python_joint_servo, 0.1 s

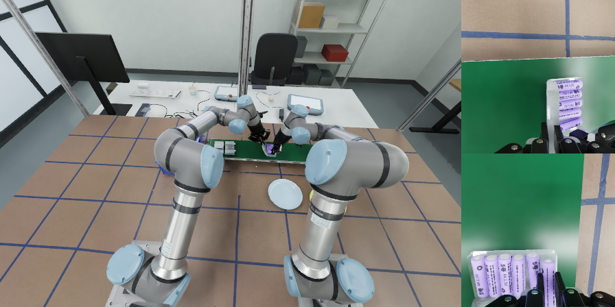R joints 89 -63 93 -120 -77 90, 638 -192 106, 0 24 -97, -100 2 0, 14. L joints -110 -135 -63 -63 66 -21, 678 -130 134, -1 -42 -91, -2 -91 42, 9. Camera -115 29 936, 66 3 -75, 6 -100 2
right.servo_j([1.546, -1.107, 1.624, -2.095, -1.342, 1.563])
right.gripper.move(0.014)
left.servo_j([-1.917, -2.348, -1.106, -1.094, 1.153, -0.362])
left.gripper.move(0.009)

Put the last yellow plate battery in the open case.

right.servo_j([1.543, -1.103, 1.630, -2.105, -1.335, 1.560])
right.gripper.move(0.027)
left.gripper.move(0.000)
